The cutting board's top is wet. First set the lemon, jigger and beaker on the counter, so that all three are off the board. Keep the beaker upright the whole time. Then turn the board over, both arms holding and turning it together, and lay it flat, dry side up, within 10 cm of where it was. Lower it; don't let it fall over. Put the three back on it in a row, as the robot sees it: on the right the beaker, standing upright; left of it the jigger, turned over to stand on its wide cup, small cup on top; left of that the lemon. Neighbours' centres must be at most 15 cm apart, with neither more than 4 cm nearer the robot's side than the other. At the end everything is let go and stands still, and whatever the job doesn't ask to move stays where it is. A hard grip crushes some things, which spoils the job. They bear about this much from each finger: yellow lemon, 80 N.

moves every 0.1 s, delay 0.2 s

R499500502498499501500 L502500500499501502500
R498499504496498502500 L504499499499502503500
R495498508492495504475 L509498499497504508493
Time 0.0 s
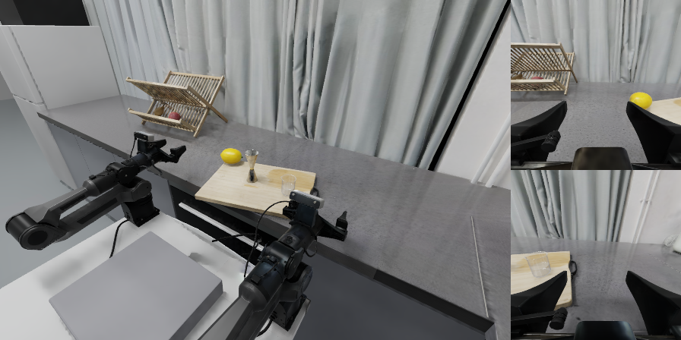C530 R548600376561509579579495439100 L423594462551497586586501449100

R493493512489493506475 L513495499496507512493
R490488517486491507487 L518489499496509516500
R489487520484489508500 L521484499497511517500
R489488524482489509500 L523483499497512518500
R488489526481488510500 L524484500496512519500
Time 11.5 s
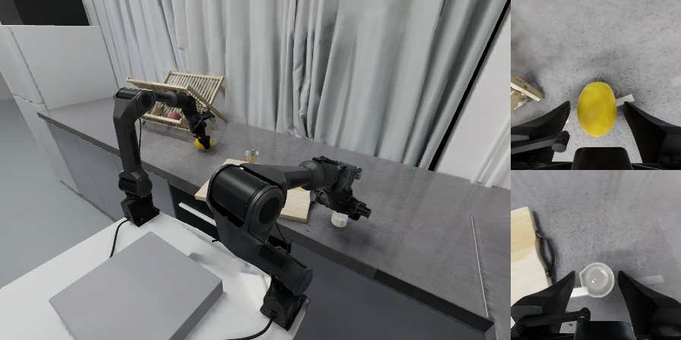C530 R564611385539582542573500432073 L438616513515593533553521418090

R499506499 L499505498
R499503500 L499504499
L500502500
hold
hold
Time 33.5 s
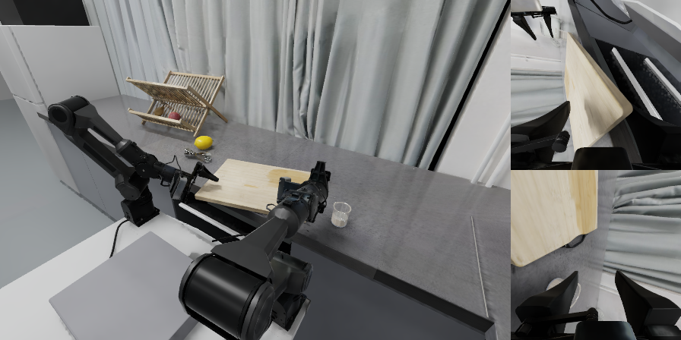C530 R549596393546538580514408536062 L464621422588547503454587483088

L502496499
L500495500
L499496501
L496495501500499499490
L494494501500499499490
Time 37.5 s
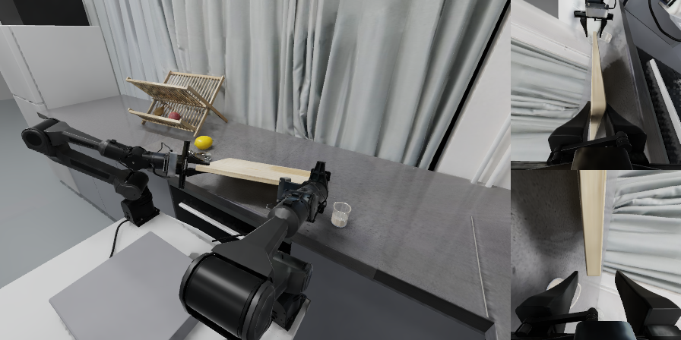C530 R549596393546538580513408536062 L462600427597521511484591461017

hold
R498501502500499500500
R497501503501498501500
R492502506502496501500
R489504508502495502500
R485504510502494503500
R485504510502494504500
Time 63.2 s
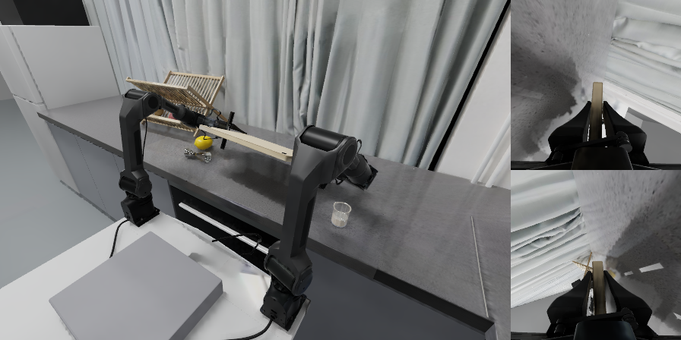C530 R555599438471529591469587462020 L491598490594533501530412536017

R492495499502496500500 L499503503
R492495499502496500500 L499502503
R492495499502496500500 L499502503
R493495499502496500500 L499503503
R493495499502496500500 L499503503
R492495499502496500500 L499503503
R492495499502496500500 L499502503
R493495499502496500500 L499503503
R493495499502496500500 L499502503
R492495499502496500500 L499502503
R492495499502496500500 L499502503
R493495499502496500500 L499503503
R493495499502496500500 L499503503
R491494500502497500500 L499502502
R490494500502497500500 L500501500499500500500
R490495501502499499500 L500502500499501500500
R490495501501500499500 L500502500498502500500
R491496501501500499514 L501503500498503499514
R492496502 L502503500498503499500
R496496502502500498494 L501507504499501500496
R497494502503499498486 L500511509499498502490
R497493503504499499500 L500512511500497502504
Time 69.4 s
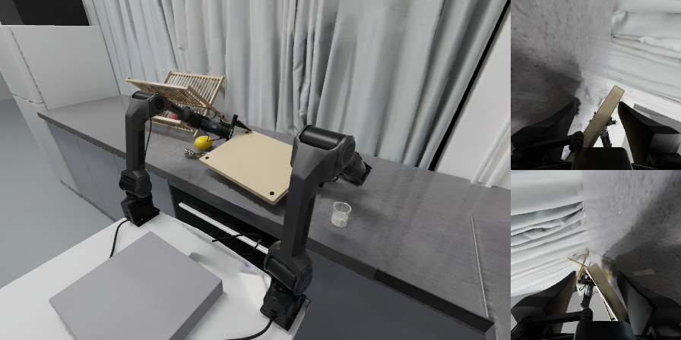C530 R552599442469530590483592464070 L493602492594534498533409525071

R503519499495495476500 L504509489524512506500
R504518499496495476500 L504510487524513506500
R505517499496496476500 L504511486524513507500
R505521498495496476500 L504510485524513506500
R506525498494497476500 L504509485524513506500
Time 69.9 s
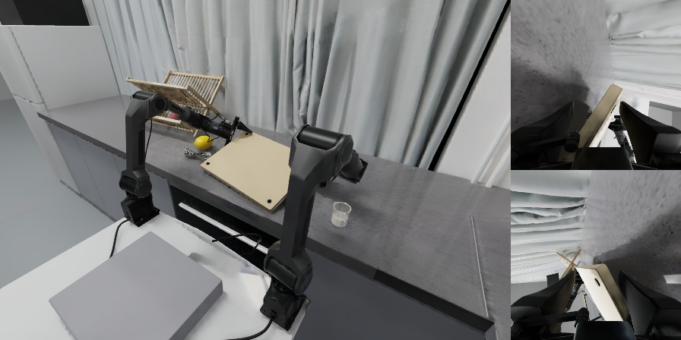C530 R551601443470536589506593464073 L493605494592540502540408504075

R507528497493498476500 L504508486524513506500
R508530496492498476500 L505506486523512505500
R507531495491499478500 L505504486522512505500
R507530494492499480500 L504503487521511505500
R507529493492499481500 L504502487519511504500
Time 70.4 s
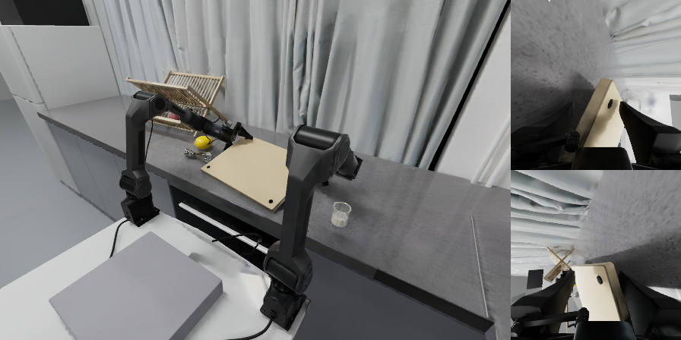C530 R551603444475541588527590466073 L493611493588546506547413485075

R507528492492499483500 L504501488518510503500
R509526491492499484500 L502500490517510503500
R511524490492499486500 L500499492515510503500
R514523488492499487500 L497498494514510503500
R517522485492500489500 L494497497513510502500
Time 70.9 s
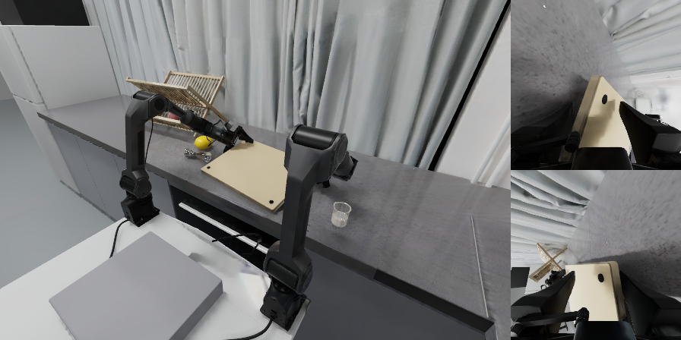C530 R551606444480545587538586465073 L493613493587549510549417474075

R519522483492500489500 L491497500512509502500
R520523482492499490500 L489497502511509502500
R519525480492498490500 L488496504511509502500
R517521482493498490500 L490499501511510503500
R516524484491498490500 L494497498510511502500
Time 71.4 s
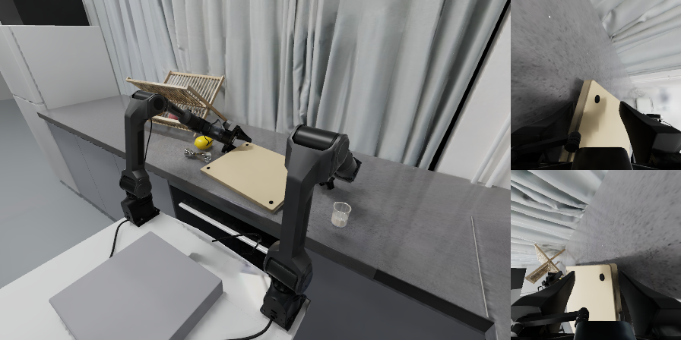C530 R554606442482545587539585465073 L490613495587549511550418473075

R516528484490499491500 L497493496510511501500
R516530484489499491500 L494499497510510503500
R516530483489499492500 L492504497509509504500
R515530485489499492500 L493506498509509504500
R515530485490499492500 L493506498509509504500
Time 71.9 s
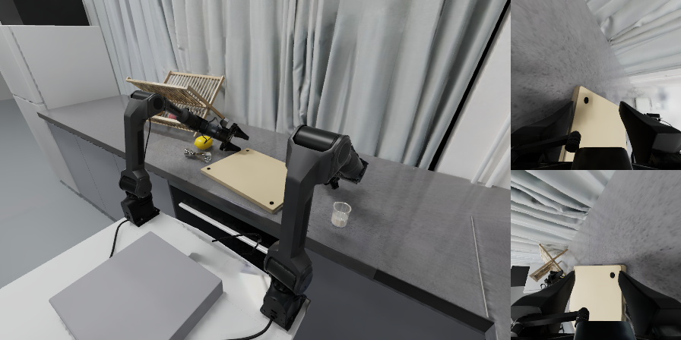C530 R557604439482543588541585467073 L488611497588547510548417471074

R515530485490499492500 L493506498509509504500
R513531486489499492500 L495507496509509505500
R511532488489499492500 L496508495509509505500
R510532489489499492500 L498509494509509505500
R510531489489500492500 L498509494508508505500
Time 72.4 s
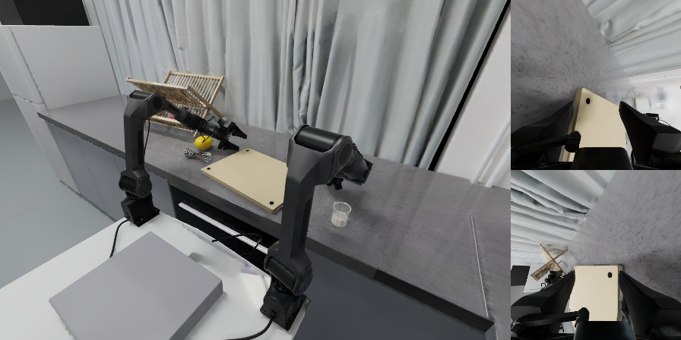C530 R559603438481543588541585468073 L486610499588546511547417470074

R510531489489500492500 L498508494508508505500
R510529490490500493500 L498509494508508505500
R508524492492500495500 L498507496508507504500
R504517494494500497500 L499505497506506502500
R501509496497500498500 L500504499504503501500
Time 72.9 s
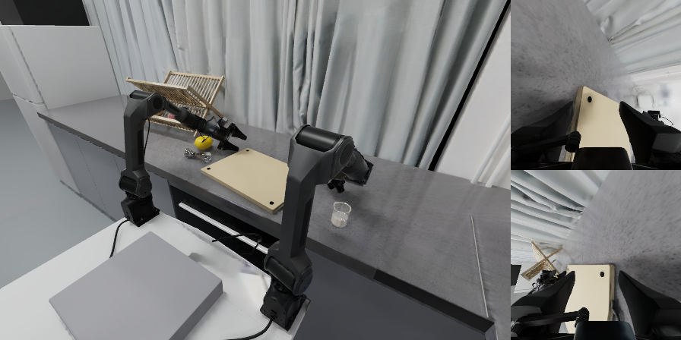C530 R560607436483548586545581463073 L486611498587548509548419466074

R499505498 L500503500
R499502499 L499502501
hold
hold
hold
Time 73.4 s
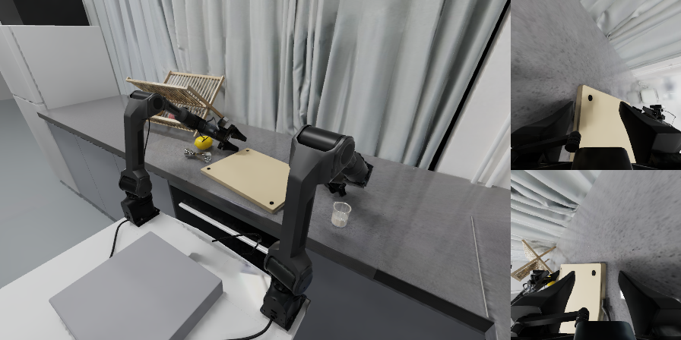C530 R561611435484552584547579460073 L486612497587549507547422460074

R501496499 L498498502
R502492498 L496494502
R504485491499500498500 L491488503497498502464
R505477486498500496500 L487481504495496503464
R505470476495500492500 L481477503493493504479
R505468470493500490500 L477478501491490506500
R504476476495500492500 L482484500493491505500
R504480473493501490500 L481489500492489505500
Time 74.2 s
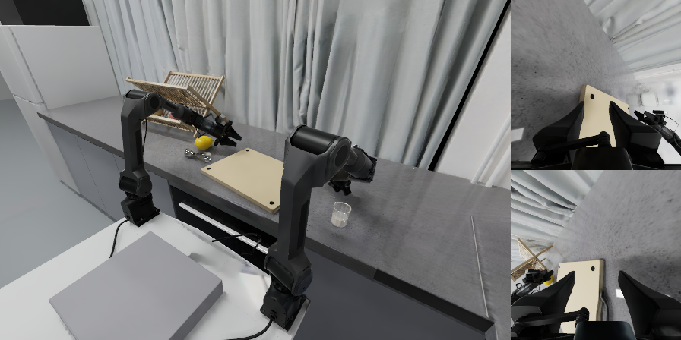C530 R563606429487557581551574456073 L481608499584553509553422467039

R504482469492503488500 L479492500491487506500
R505485473493503489500 L481495501491488506500
R505486470492504488500 L478498500490486507500
R505488466490505486500 L475500499489484508500
R506491473492506489500 L479500500492486506500
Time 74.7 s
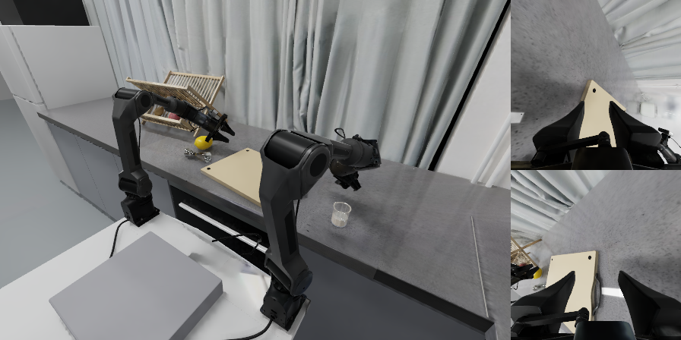C530 R562597417495566575562561451073 L473603498579560513562423484039

R507494470490506487500 L477502500491484507500
R507495465489507486500 L474503499490482508500
R509496473492507488500 L479503501492485507500
R509498471491507487500 L476504501492484507500
R509500467490507485500 L473505501491482508500
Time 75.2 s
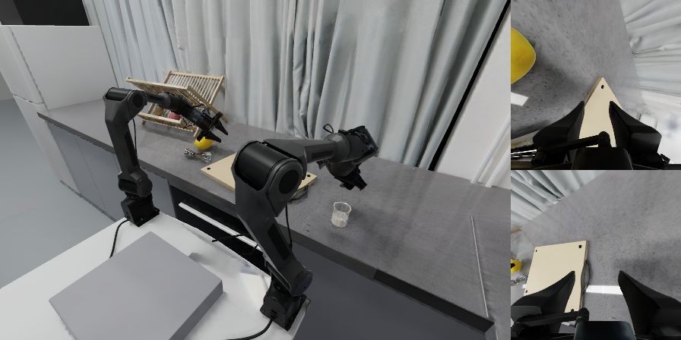C530 R559593403507576565570542443073 L465602495570569516569428506039

R510501475493506488500 L478504502493484506500
R509506475492506487500 L478505502493483507500
R508511472491506485500 L476506502493483508500
R509510476492506487500 L479506503494484507500
R511512477493505486500 L476506502493482508500
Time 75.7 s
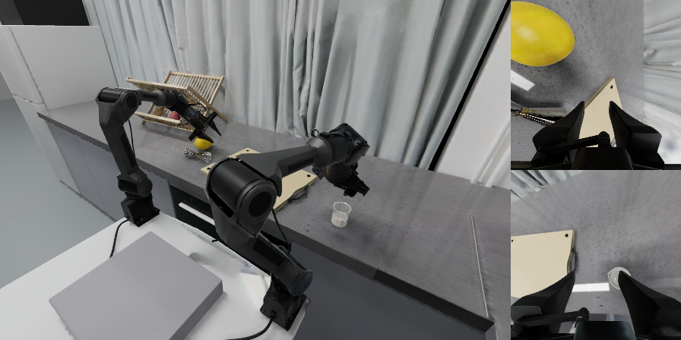C530 R557594390520582554573524436073 L458602492561577517573437526039

R512514478493505485500 L473506501493480509500
R513514482494504486500 L470507499491477510500
R515510488496504487500 L469508499491477511500
R517503497499503489500 L469510498491476512500
R518498503501502491500 L470511498492477512500
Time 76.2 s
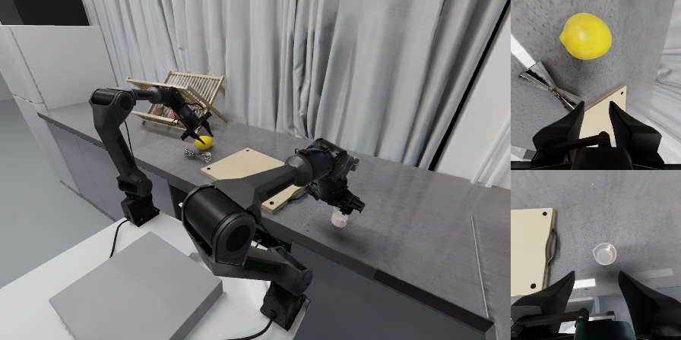C530 R553601378530586542573507432073 L448602489548586518570450551039

R519495507502502492500 L479509502496483509500
R519494508502501493500 L483509502497485508500
R519495508502501493500 L484510502497486508500
R519495508502501493500 L484511501497486508500
R517494508502501493500 L487510504499490507500
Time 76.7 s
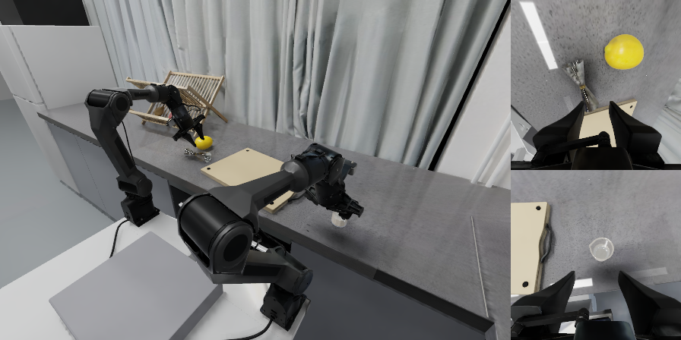C530 R553602376533586540573504431073 L440604485533593515561466572039

R514495507502501494500 L489510505500491507500
R510496505502501496500 L489510505500492507500
R505497504 L488510504500492507500
R502498502 L488510504500492507500
L490509505501494506500
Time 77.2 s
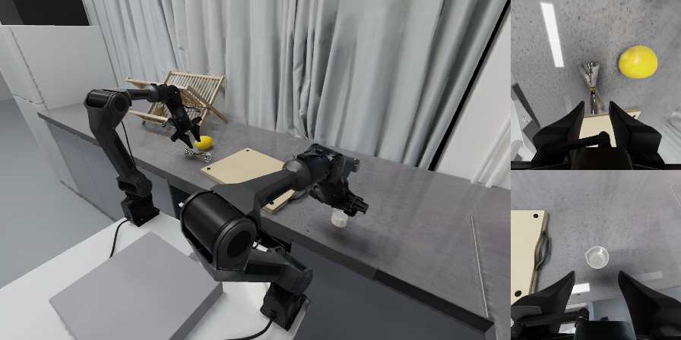C530 R557601378538583541572501431073 L436605483526596513553475581039

L491509506501494506500
L490509506500494506500
L491509506501495505500
L493509508502497505500
L494508509503498504500
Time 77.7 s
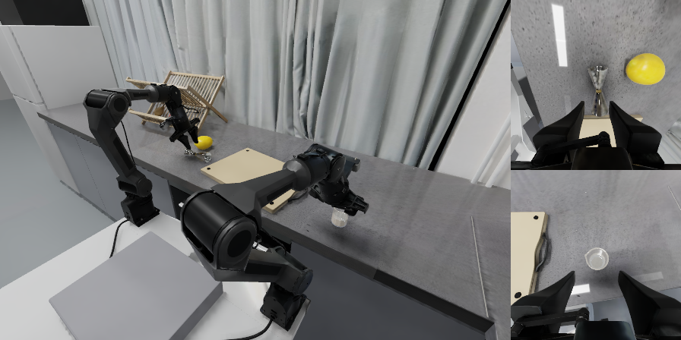C530 R557601378539582541572501431073 L434605481522597511547480586039

L494508509503499504500
L495508509503499504500
L495508509503499504500
L496507509503499503500
L498505507
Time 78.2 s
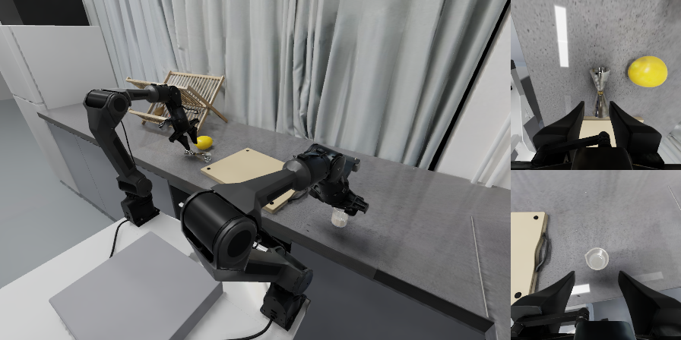C530 R557601378539582541572501431073 L433606481520597511547480586039

L500504505
L500502503
hold
hold
hold
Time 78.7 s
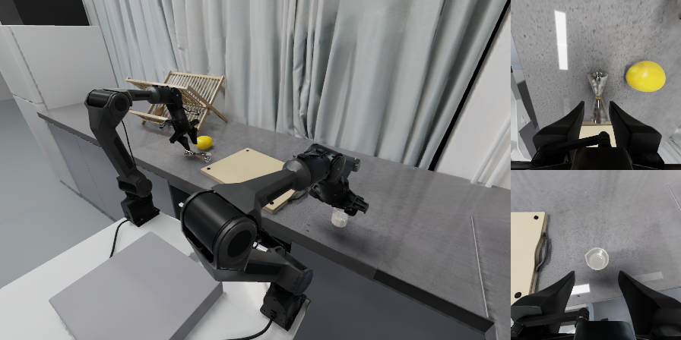C530 R557601378539582541572501431073 L432608483518597514546480586039

hold
R502502502 L501502500
R503505503 L503504501500499500500
R507512506 L506510502500497500500
R509519508 L507515502500496500500
R510526510 L508520503500496500500
R510529511 L508523503500496500500
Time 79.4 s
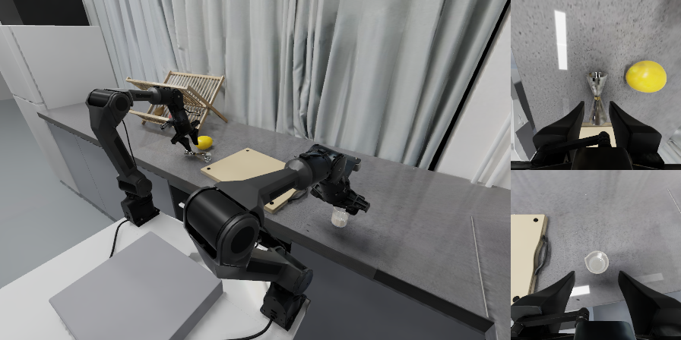C530 R559602380540582542572501430073 L434609483517597514545479587039

R509527510 L506522503
R508524509 L505519503
R505518506 L503513503
R503513504 L502509502
R500509501500501501461 L501505500501500500471
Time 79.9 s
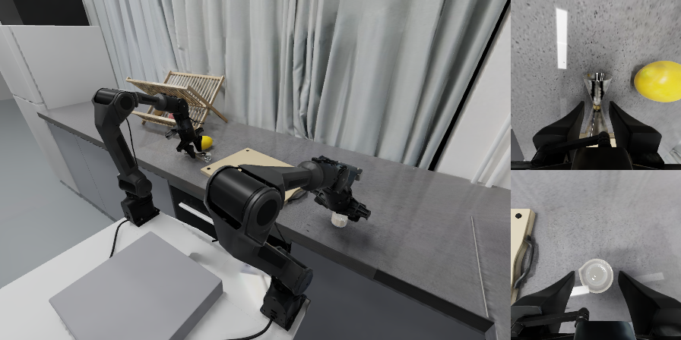C530 R564612384539583541572500431073 L436618485516598514542480589039

R499506499500501501461 L500502499500500500471
R498504498500501501475 L500500499500500500484
R497504497500500501489 L500500499500500500493
R497504497500500501489 L500500499500500500493
R497504497500500501489 L500500499500500500493
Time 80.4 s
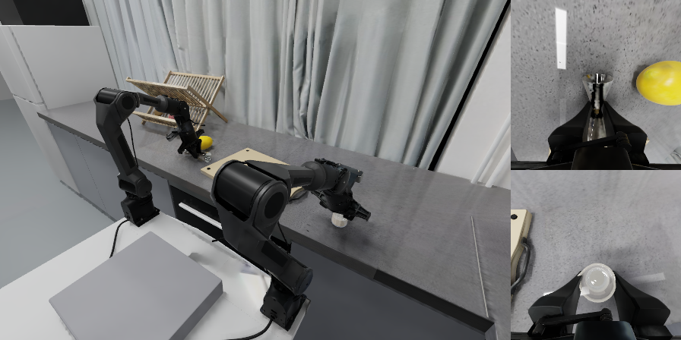C530 R565614385539582541571501430045 L437620485517597515542479589018

R497501497 L500496499
R497497497 L500493499
R497492497 L500488499
R497487497 L500482499
R498483498 L500480500
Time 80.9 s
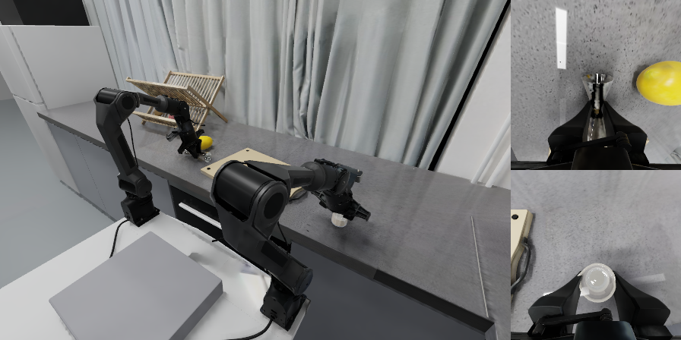C530 R564614385539582541572501431045 L437620485516598514541480589018

R501481499 L501479501
R502484500 L500484501
R502488500 L500487501
R502490501 L500490501
R502491501 L500490502
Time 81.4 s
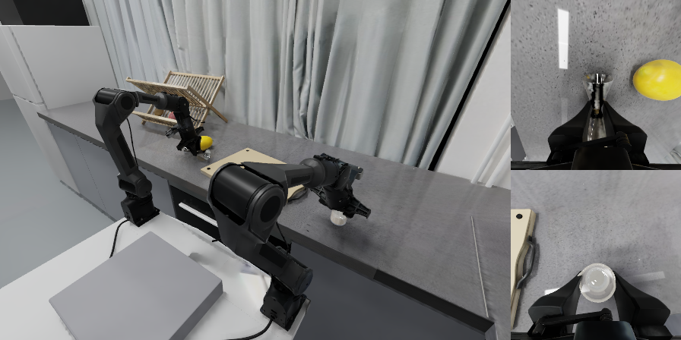C530 R563611384537584540572501431045 L436616484516598513542481589018

R502491501 L500490502
R502493501 L500491502
R501496500 L500493502
R501498500 L500496501
L500498501
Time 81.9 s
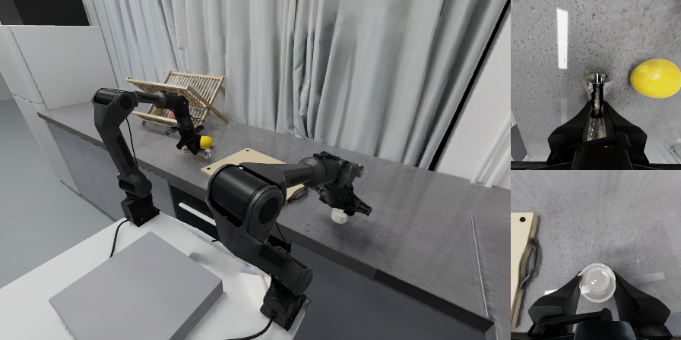C530 R564609385538583541572501431045 L437615485516598514542480589018

hold
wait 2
R499499502500499500490 L502499501502502500490
R498498504 L503499501503503500490
R495497509500496500490 L507497502507507499490
R492496513500494500490 L511497504511511498490
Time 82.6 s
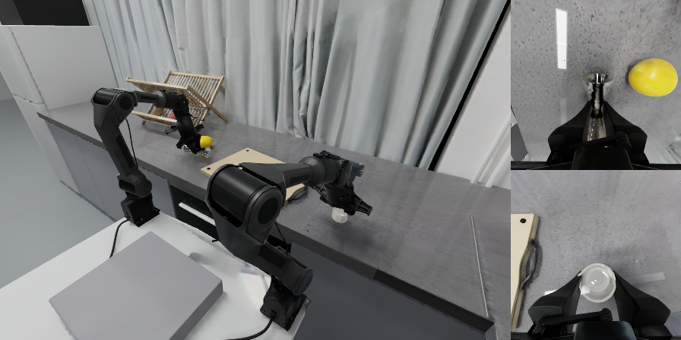C530 R564608385538583541572501430045 L437614485516598515542479588018

R489495518499492500490 L515496504515516498490
R487496521499491500490 L517496504517518498490
R486496521499491500490 L519494504518520498490
R486497521499491500490 L520493505519520498490
R486497521498491500490 L520491505520520498490
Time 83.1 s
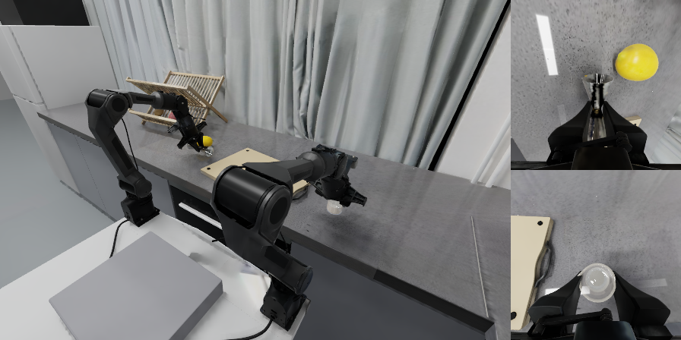C530 R560605391535582545577502437045 L441611485522594527554465577018

R485497521498491500490 L521489505520519497490
R485497521499491500490 L522487505521519497490
R485497521499491500490 L523486505522519497490
R485497521499492500490 L525486504522519497490
R484497521499492500490 L526485503522519497490
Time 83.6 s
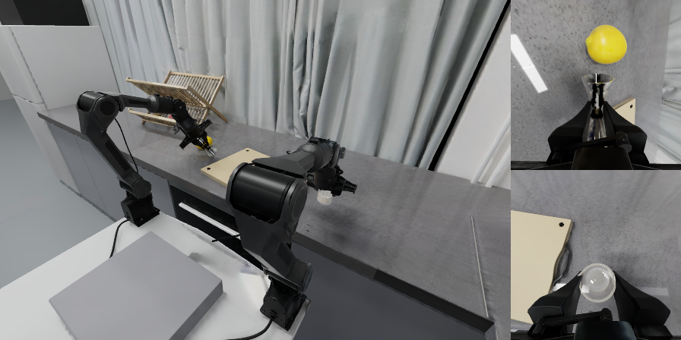C530 R555603400529582549585502447045 L447608486533585540570449550018

R484497521499492499490 L528485501523519497490
R484497521499492499490 L529485500523518496490
R484497521499492499490 L530486499523518496490
R484497520499492499490 L531485498524518496490
R484498520499492499490 L532484496524518495490
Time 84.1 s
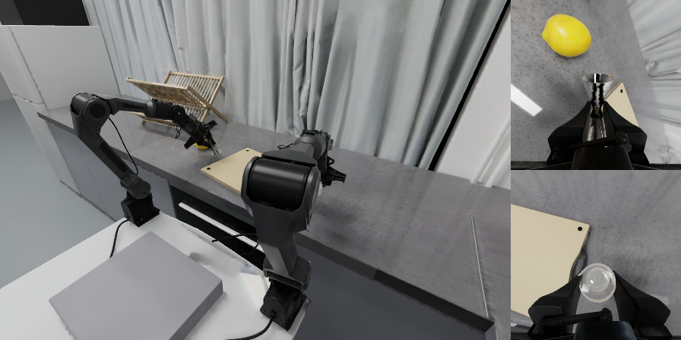C530 R548601408523582552590502456045 L456605484546574549579441517018

R483498519500492499490 L532483495525518495490
R483497519500492499490 L533481494525517495490
R483497520500492499490 L533480493526516494490
R482497520500492499490 L534479491526516494490
R482497520500492499490 L534479490527516495490
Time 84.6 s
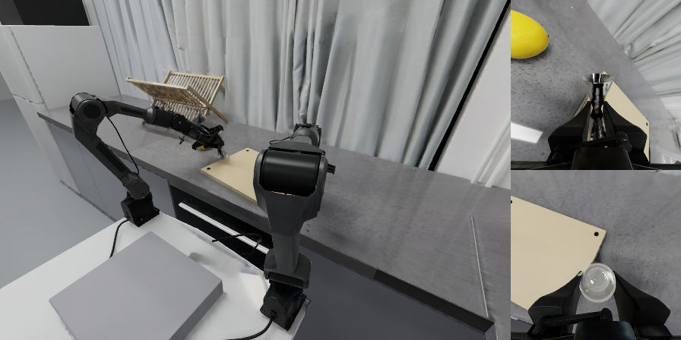C530 R542600416517583553594502466045 L466603479560561552578440482018

R482498519500493499490 L535480488527516495490
R482498519501493498490 L535480487527516495490
R481499518501493498490 L534480486527515495490
R481499519501493498490 L534479484527514494490
R482500519502493499490 L535479482528514494490
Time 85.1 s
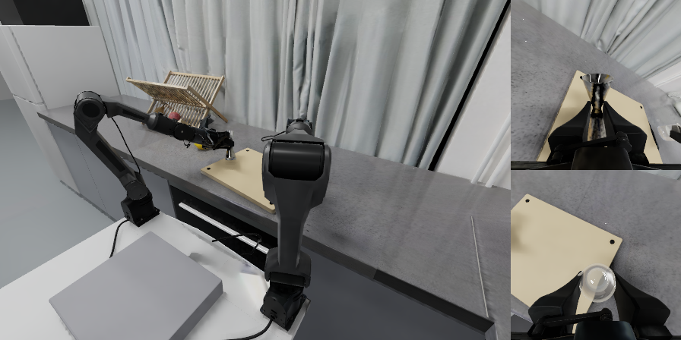C530 R535601424512583554597502475045 L478600472573546550568448448018

R483501519503493499490 L534478481528513493490
R486503516503494498490 L533479479527513493490
R487504514503495499490 L533478478527512492490
R490505510503497499490 L533480476528512492490
R494505507503498499490 L532481475528512491490
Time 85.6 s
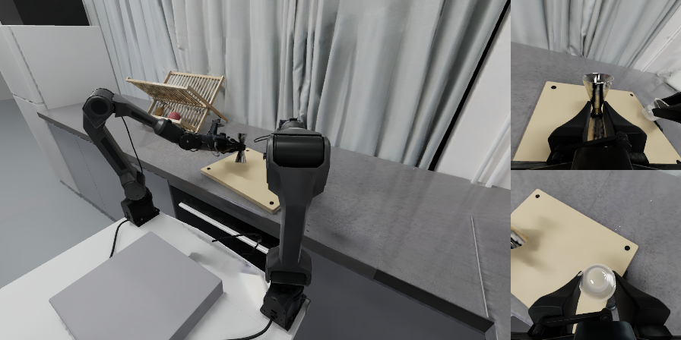C530 R529604431508584554598502483045 L491598462584533544553468422018

R496502504503498499490 L522481484521508491490
R498503501502498498490 L518485486518506490490
R498504500 L517487486517506490490
R498504499 L516488486517506490490
R498504499 L512489489514505490490
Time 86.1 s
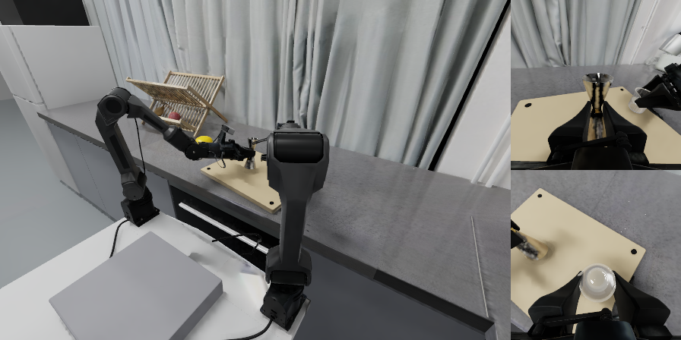C530 R527606433507583555599502484045 L500600454590523537541487409018

R498503499 L509489491512503490490
R498501499 L507489493510502490490
R498501499 L505488494509502490490
L503488496507501491490
R498500499 L501491497505501492490
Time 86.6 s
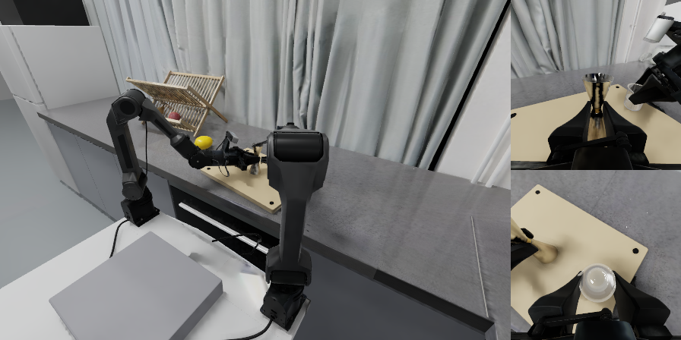C530 R527608433507583555599502484045 L504603451592517534535497406018

R498500499 L501494497505501493490
R498500499 L500496497504501494490
R498500499 L500496497504501495490
R498500499 L499497497503501496490
R498500499501499499530 L499497497503501496529
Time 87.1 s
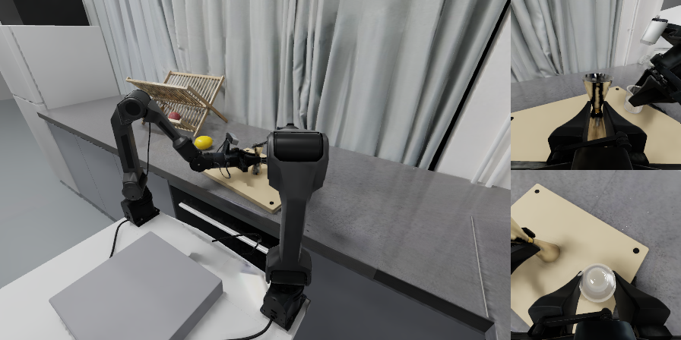C530 R527609433507583555599502485045 L505603451593513534535499406018

R499500498501500500530 L499497497503501496529
R499500498501500500520 L499495497503501496520
L500488498503501494500
R500498501 L500485498503501493500
L500485498503500493500
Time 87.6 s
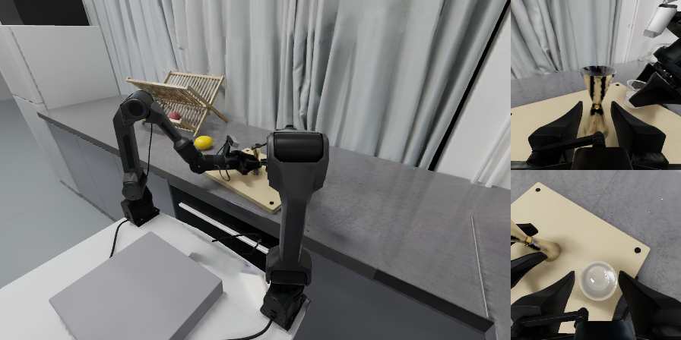C530 R526609433507583556599501485074 L505607450593516534534499406045

L500487499503500493500
L500489500502500495500
L500494501501499497500
L500498501
hold
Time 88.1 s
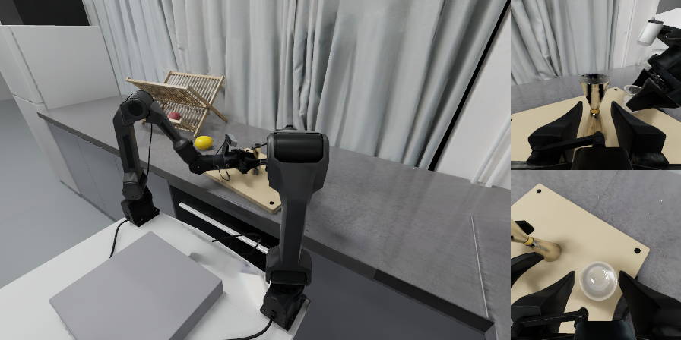C530 R526609433507582556599501485074 L505603449594510533533500406046

hold
hold
hold
hold
hold
